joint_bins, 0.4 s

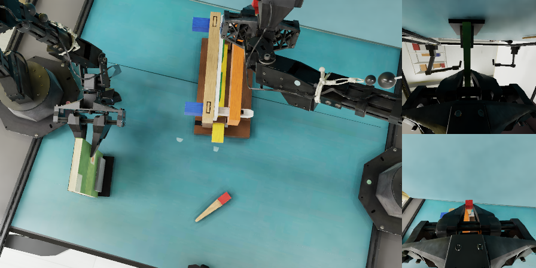R joints -12 14 6 -66 57 103, 259 -16 231, 84 22 -49, 18 -98 -12, 18. L joints 30 5 67 -68 81 -17, -110 268 113, -95 -19 -26, 20 -98 -1, 15. Camera -206 -21 979, 23 6 -97, 26 -97 0

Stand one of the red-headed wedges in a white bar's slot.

128 131 130 125 126 133 0 128 128 128 128 128 128 0
